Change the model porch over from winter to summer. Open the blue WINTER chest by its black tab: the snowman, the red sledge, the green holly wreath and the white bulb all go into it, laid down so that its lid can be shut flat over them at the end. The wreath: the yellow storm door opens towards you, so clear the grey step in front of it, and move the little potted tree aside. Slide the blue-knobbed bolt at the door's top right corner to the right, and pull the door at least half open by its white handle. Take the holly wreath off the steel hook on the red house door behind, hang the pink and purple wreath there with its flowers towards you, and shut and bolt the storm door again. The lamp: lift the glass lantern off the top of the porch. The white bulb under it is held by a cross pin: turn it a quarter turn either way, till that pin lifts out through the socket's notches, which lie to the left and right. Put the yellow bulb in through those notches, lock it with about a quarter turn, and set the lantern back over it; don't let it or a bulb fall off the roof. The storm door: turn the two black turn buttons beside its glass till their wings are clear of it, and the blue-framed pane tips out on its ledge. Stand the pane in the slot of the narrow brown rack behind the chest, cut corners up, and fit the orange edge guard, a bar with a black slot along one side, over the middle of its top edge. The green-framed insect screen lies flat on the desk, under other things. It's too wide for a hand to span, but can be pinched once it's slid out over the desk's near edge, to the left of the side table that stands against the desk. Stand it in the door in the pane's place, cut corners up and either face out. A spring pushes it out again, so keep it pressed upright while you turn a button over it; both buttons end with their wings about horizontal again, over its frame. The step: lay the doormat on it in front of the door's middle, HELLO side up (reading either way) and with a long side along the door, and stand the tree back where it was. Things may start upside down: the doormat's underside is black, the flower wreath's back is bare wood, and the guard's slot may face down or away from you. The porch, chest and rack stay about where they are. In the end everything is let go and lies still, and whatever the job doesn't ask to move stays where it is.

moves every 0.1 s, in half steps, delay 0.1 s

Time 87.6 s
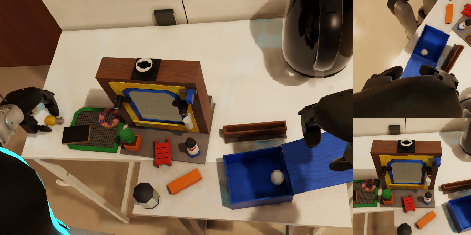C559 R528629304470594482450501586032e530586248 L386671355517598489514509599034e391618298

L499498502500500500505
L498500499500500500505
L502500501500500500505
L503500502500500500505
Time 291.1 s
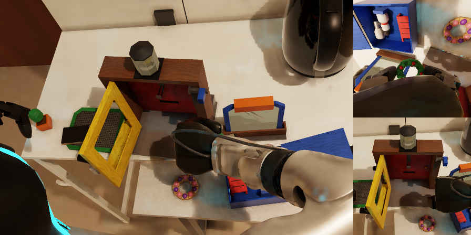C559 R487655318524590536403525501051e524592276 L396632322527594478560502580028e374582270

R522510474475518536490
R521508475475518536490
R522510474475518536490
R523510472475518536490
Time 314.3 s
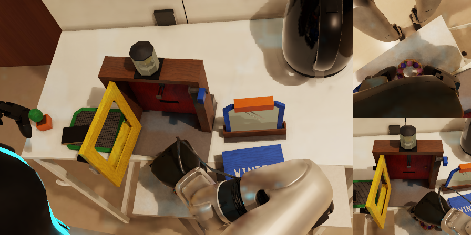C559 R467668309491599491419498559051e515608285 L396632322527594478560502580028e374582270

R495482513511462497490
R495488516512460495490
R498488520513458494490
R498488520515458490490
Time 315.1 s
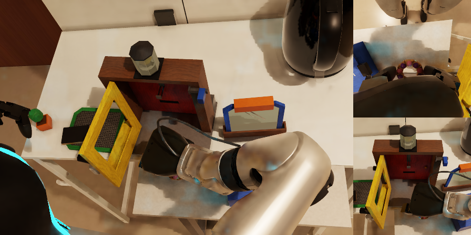C559 R465663314501600505401501513051e512598289 L396632322527594478560502580028e374582270

R497488521515464481490
R500488521516466479490e486484508
R501486522517466478490e486484508
R499484525518468476490
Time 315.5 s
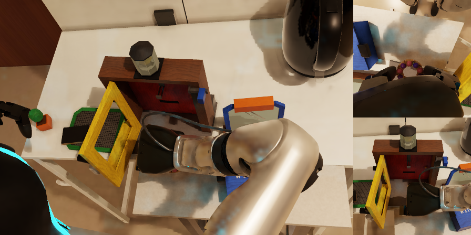C559 R464661316511598515401512490051e509594291 L396632322527594478560502580028e374582270

R497482529519468474490
R498484527519472474490
R504486525520472473490
R504486525520474473490
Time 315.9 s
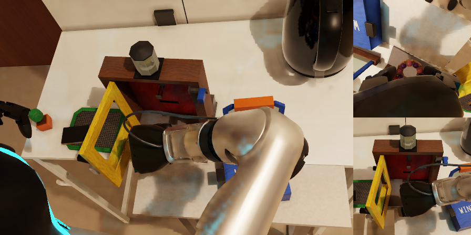C559 R463658320520594529408528472051e505590293 L396632322527594478560502580028e374582270

R504486525521474471490
R502486524523476472490
R504484525524478470490
R503484527524480470490
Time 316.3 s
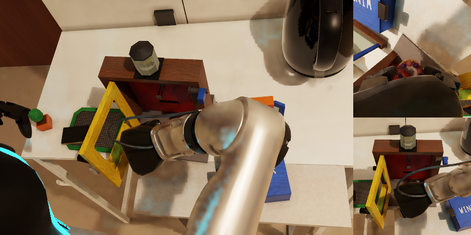C559 R463657323528585545420547462051e500587295 L396632322527594478560502580028e374582270

R503484527524480470490
R503484527527480469490
R505484528529482470490
R504484525529484470490
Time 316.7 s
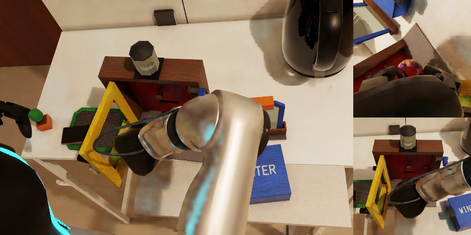C559 R463654327534571561436566459051e494584296 L396632322527594478560502580028e374582270

R502484524529484470490
R501482526530484469490
R503482527530484469490e483498502
R506482526531486470490e485502503
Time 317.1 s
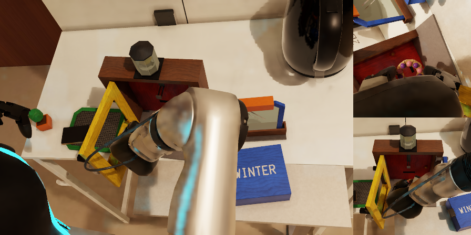C559 R462653329537554576455581464051e489582296 L396632322527594478560502580028e374582270

R503482527533488471490
R500480528533488471490
R502482524533488471490
R507480527534490469490
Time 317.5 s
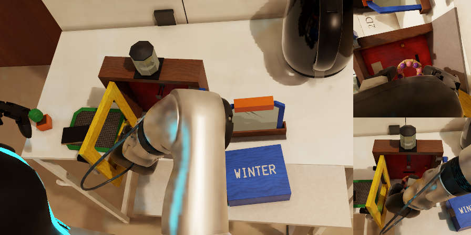C559 R461651332536534587473593475051e485583297 L396632322527594478560502580028e374582270

R506480529536490470490
R506480529536492470490e483512502
R508478530538492471490e486516504
R508482523527496481490
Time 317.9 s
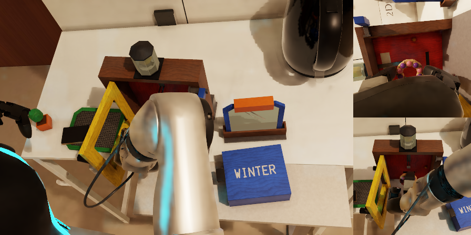C559 R461649336532511594491599492051e481584297 L396632322527594478560502580028e374582270

R503486515517498491490
R506490513508502498490
R506492510505504499490
R507494508
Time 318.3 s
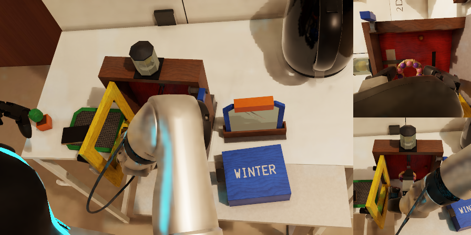C559 R461648337530505595494600497051e480585297 L396632322527594478560502580028e374582270

R507494508
R505496507
R504498505
R503498502
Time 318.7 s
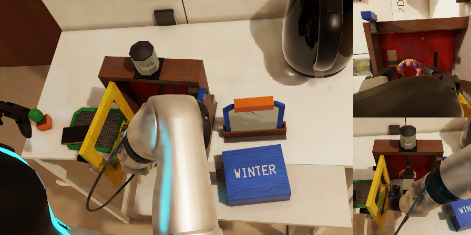C559 R461647338532503595495600499051e480585297 L396632322527594478560502580028e374582270

hold
hold
hold
R503500515
R506500529
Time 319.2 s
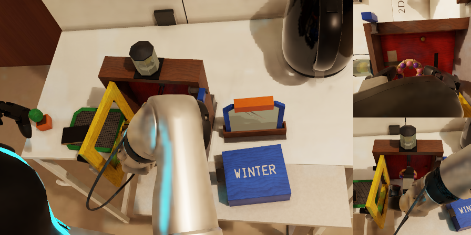C559 R462647338532503595495600499051e480586297 L396632322527594478560502580028e374582270

R508500539
R506500534
R503500523
R503500518e514512504
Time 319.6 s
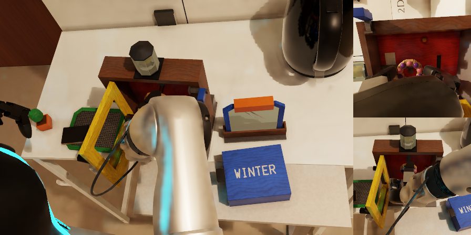C559 R463647344533503594495600499051e481587297 L396632322527594478560502580028e374582270

R502502517e514514504
R501498519
R498496520
R499498518
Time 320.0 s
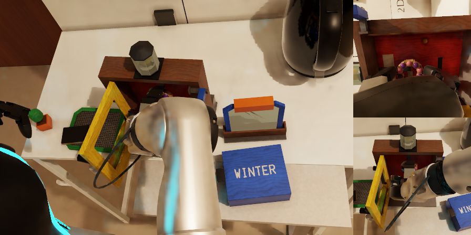C559 R464647346533503594495600499051e482589298 L396632322527594478560502580028e374582270

R499500518
R499500513
R500500507
hold
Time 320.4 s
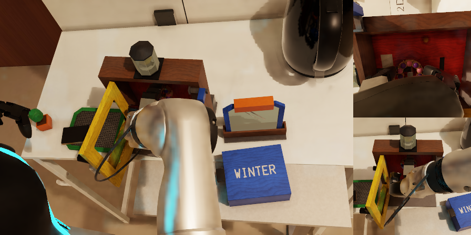C559 R464647349533503594495600499051e482589298 L396632322527594478560502580028e374582270

hold
hold
R499506502
R499512502
R499512502
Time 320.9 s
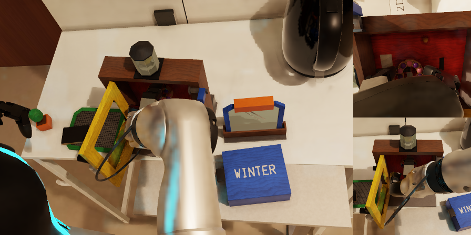C559 R464648349533503595495600498051e482590298 L396632322527594478560502580028e374582270

R499512502
R499512502
R499512502
R499506502
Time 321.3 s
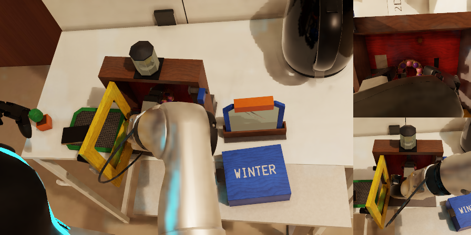C559 R464651348532503595495600498051e482592298 L396632322527594478560502580028e374582270

Re509508501
Re509506501
hold
hold
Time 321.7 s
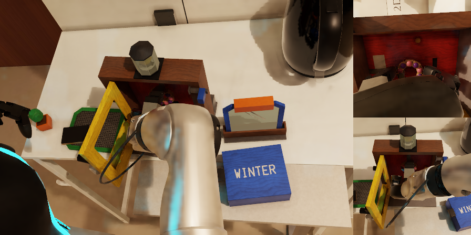C559 R464651349532503595495600499051e482593298 L396632322527594478560502580028e374582270

hold
hold
R499498502500500500522
R500498500500500500522
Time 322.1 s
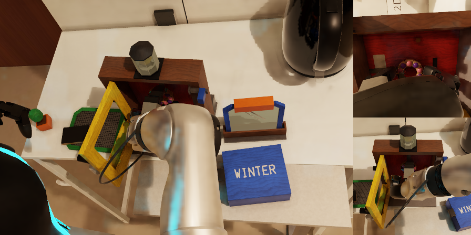C559 R464651349532503595495600499051e482593298 L396632322527594478560502580028e374582270

R500500500500500500518
R498500499500498500512
R498500499500498500509
R498502499500500500507
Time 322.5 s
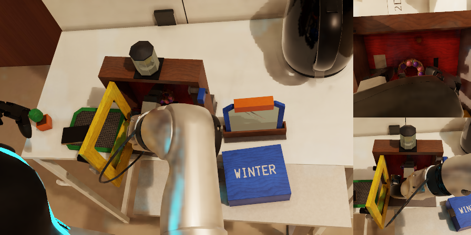C559 R464651349532502595495600499061e482593298 L396632322527594478560502580028e374582270

R500502500500500500506
R500500500500500500506
R500500500500500500505
R500500500500500500505
R500500500500500500505
R500500500500500500505
R500500500500500500505
R493500475 L499488502506508490492
R485498450499500502500 L496476502514516480492
R489490443496504514496 L504478509518518469490
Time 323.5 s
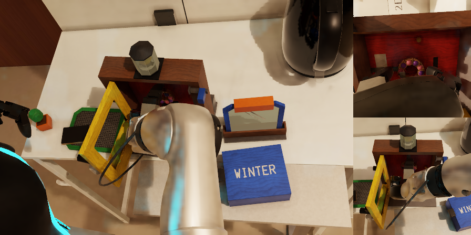C559 R463651346531502595495600500062e484592298 L396630322530593480563496577024e374583272

R498484451494508527500 L516486512518518464493
R506476462494510538493 L526492515516514461491
R503474463494508543494 L527494518516510461493
R501474466496508544492 L529494521517510459494
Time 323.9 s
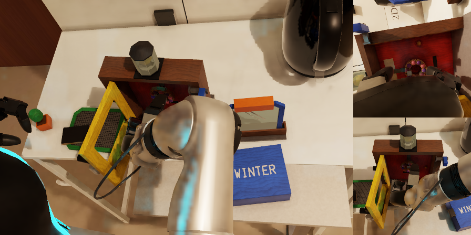C559 R466647339537511592477597498060e491589297 L400630325548586484568475569014e375586279

R497474466495508545493 L531494522517508459500
R497474466496508546491 L531492522517506459500
R498474467496508546493 L532490521517504459500
R497474468496508546491 L533490519518504460492
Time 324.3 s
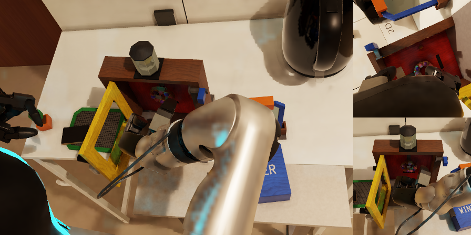C559 R468643334541522588453588500051e501587294 L407630328568572488562452562010e377592288

R496474470496508546493 L535490515520506461492
R494476471496508546491 L537490512522504462500
R495476472497508545493 L536492509521504464500
R496474475499508546491e547520470 L539494504521504464500
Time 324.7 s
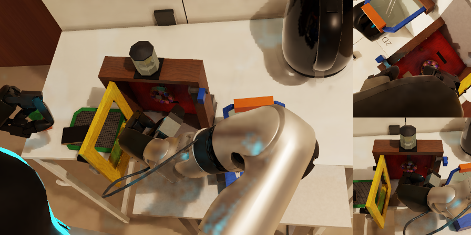C559 R470640330541535584432573503043e510588290 L414630330584554492549432554000e380601293

R496474475499508546493e546524469 L543494502521504464500
R494472478501506547491 L544496495522504462500
R493470480501506547493 L546500492524504463500e516560493
R497472482501506547491 L545504486522502466500e515562486
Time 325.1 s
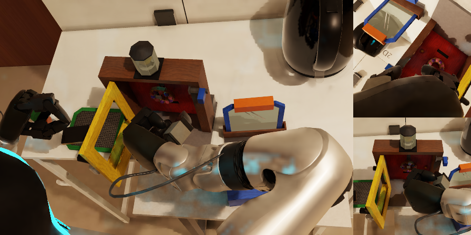C559 R472637326539546580416554509034e518591284 L423632328594533494532417546000e384611293

R497474482501508547493 L543498485523500467500
R497474485501508547491 L527492493518500480500
R499474486503508548493 L514494496511502493500
R501474487503508548491 L502494501
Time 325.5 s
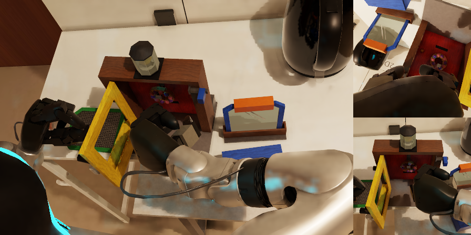C559 R474634324532556576406531517025e523594279 L427632327598519498519409538000e386619292

R503476488503508548493
R502476489503508548491 Le501512491
R505480491503508548494 Le500514488
R506480494503510548493 L500494500
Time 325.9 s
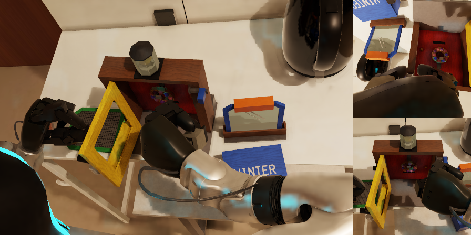C559 R476632323522563574403506524016e526597274 L428633326598520497520409538000e386620291

R507480495503510548494 L499494502
R509482496503510548494
R511482497503510548500
R512484500503510548492
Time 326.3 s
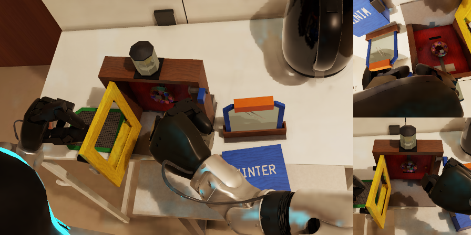C559 R479631322511568573407480532008e527601270 L428632327598520497519409537000e386621290

R513486501504510546494e508524474
R516488505504510546500e506526473
R517484507505510547500
R517484510505510547500
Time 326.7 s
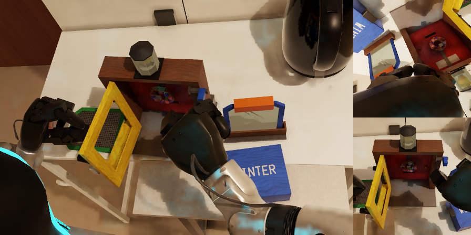C559 R482631323498569572419457539000e528605266 L427632326598520497519409537000e386621290

R521490507505510547500
R523494508504510546500
R524494511504510546500
R523496513504510546500
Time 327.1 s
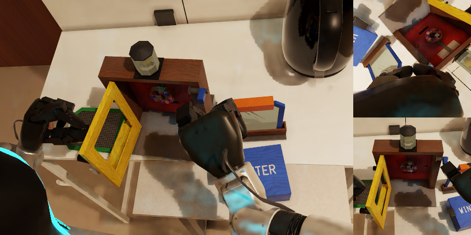C559 R487631324485567573436437544000e529608263 L427632326598520497519409537000e386621290

R523498513504510546500
R520498514505508544500
R518496513505506540500
R513496510504504533500
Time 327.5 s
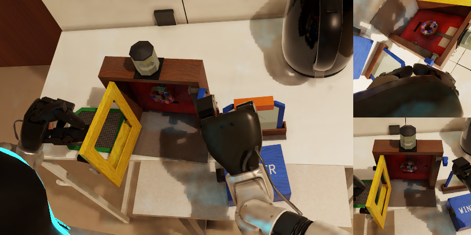C559 R491633327474562575457424548000e528611260 L427632326598520497519409537000e386621290

R509496508503502527500
R508496507502502524500
R508498507503502523500
R508498507503502523500
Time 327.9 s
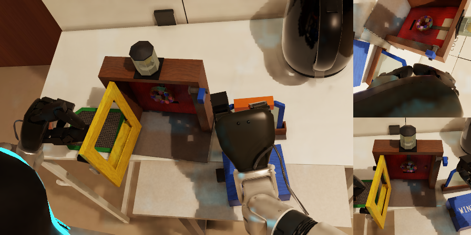C559 R494634328469558575470419550000e528613259 L427632326598520497519409537000e386621290

R506496506503502518500
R502494501504500514500
R497492498505498507500
R497492498504498505500
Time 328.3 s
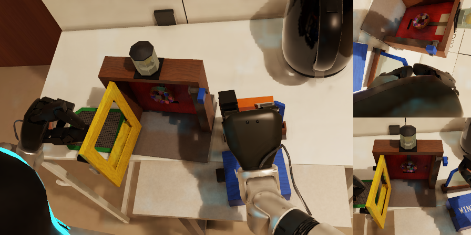C559 R495634329466555576476417550000e528614259 L427632326598520497519409537000e386621290

R496490500
R494490499
R494492499
R497496498
